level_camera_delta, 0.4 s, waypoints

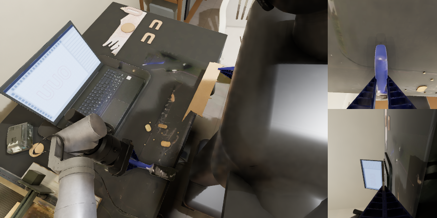R 256 626 512, -92 6 38, 5 100 -3, 3. L -106 678 106, 35 93 -9, 23 0 97, 19. Camera 698, 0 90 44, 100 0 0

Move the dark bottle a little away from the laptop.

R500500500500500500497 L477352550507521518481
